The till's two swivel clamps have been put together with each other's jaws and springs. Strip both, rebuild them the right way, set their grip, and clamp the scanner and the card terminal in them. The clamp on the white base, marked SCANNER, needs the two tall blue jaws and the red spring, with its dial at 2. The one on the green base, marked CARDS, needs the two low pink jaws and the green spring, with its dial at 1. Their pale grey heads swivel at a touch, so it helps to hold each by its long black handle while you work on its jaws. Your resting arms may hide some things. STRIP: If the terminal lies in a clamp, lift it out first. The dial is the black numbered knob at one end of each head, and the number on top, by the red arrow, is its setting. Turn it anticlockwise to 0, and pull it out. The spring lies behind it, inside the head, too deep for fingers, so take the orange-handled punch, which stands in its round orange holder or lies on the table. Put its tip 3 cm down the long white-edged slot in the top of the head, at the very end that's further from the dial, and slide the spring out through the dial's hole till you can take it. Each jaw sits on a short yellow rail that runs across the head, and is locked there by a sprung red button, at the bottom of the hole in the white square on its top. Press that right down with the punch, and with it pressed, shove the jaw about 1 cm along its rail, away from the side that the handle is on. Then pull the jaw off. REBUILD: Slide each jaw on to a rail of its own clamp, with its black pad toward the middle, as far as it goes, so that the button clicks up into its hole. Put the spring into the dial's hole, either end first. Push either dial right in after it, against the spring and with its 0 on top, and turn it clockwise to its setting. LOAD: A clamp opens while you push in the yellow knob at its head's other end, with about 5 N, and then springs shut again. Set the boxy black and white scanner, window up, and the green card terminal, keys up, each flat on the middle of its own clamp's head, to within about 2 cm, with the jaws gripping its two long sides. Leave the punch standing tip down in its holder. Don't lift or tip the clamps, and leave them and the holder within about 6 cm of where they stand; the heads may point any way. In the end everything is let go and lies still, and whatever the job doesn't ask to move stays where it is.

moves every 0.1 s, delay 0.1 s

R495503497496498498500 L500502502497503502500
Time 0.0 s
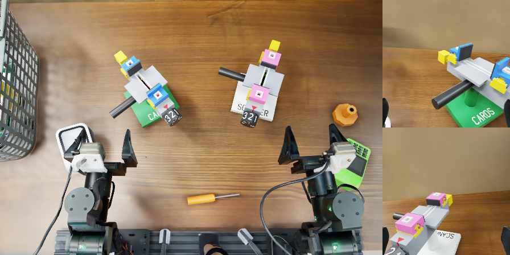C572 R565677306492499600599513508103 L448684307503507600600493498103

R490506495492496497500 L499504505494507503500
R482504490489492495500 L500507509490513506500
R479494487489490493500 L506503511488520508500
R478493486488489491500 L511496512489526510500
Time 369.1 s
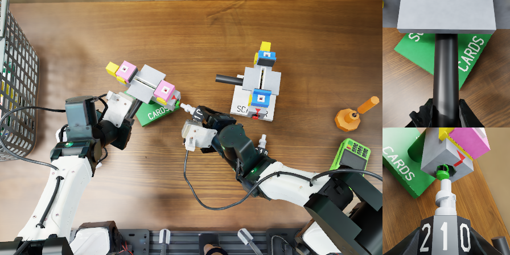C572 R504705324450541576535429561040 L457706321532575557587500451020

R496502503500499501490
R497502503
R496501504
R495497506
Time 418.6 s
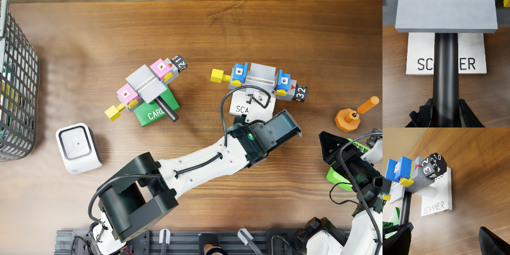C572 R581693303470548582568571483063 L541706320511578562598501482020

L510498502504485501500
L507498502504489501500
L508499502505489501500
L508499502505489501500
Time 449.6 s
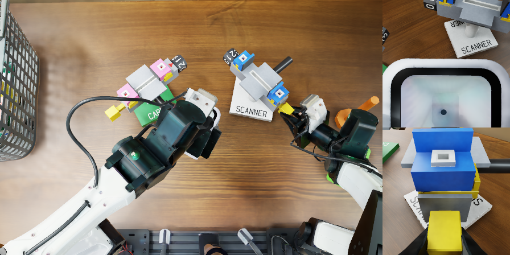C572 R560705325441540570576500565024 L507675313538570560584501446087

R496504506 L529497513500511500490
R496504506 L525498514500512500490
R496504506 L523497515501512500490
R496504506 L524498517501513500490
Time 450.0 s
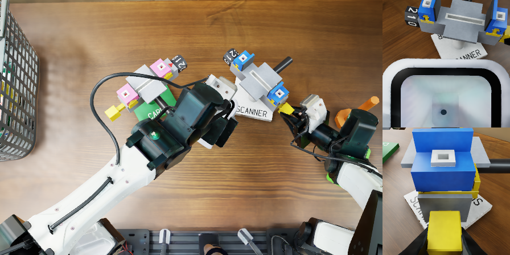C572 R560705325441540570576500565024 L517675318544571556578501437087

R496504506 L519499516501511500490
R496504506 L514499514501509500490
R496504506 L508498511501507499490
R496504506 L506498510501506499490
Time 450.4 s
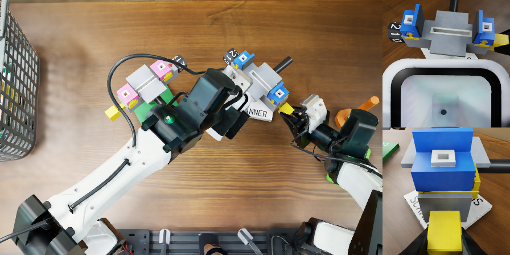C572 R560705325441540570576500565024 L523675322548571551572502431087

R496504506 L504499510501506499490
R496504506 L504499511501506499490
R496504506 L504500511501506499490
R496504506 L504499511501506499490
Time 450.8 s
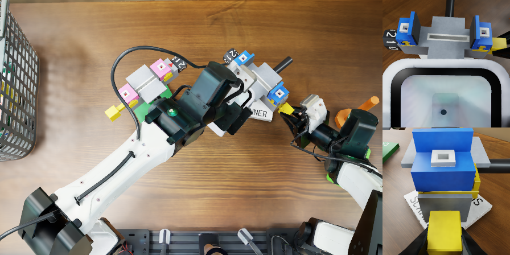C572 R560705325441540570576500565024 L524675324550571549569502428087

R496504506 L504499510501506499490
R496504506 L503499508500505499490
R496504506 L501499506500503499490
R496504506 L499499504
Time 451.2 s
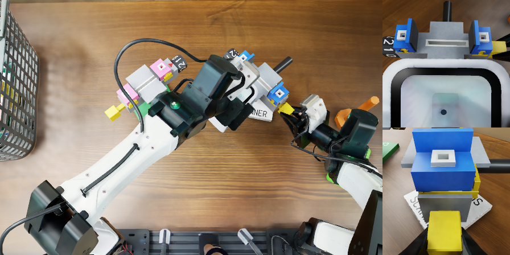C572 R560705325441540570576500565024 L526675326552571548566502425087

R496504506 L498499503
R496504506 L498499503
R496504506 L497500503
R496504506 L498500502
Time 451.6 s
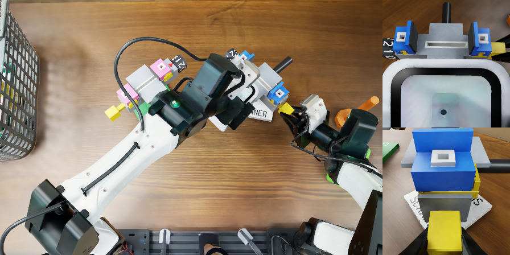C572 R560705325441540570576500565024 L526675327552571548566501425087

R496504506
R496504506
R496504506
R496504506
